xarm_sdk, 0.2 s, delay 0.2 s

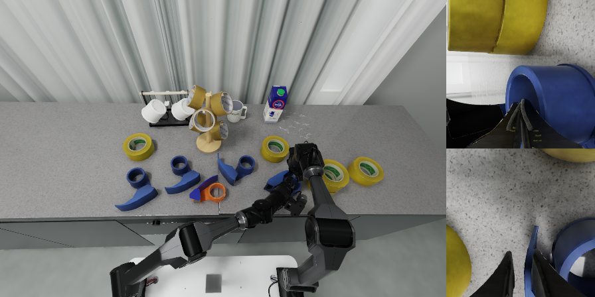R 396 -341 64, 18 -18 -97, -98 -7 -17, 11. L 325 -320 60, 58 -71 -41, -39 20 -90, 0. Camera 0 1 783, 57 -5 -82, -2 -100 4
right.set_servo_cartesian([396.3, -340.8, 63.8, -170.0, -11.1, -87.7])
right.set_gripper_position(97)
left.set_servo_cartesian([325.0, -320.3, 59.8, -114.4, -8.9, -136.7])
left.set_gripper_position(0)

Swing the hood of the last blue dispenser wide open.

right.set_servo_cartesian([420.9, -309.5, 67.8, -171.9, -15.2, -67.9])
right.set_gripper_position(85)
left.set_servo_cartesian([326.3, -317.3, 50.0, -115.8, -8.0, -135.8])
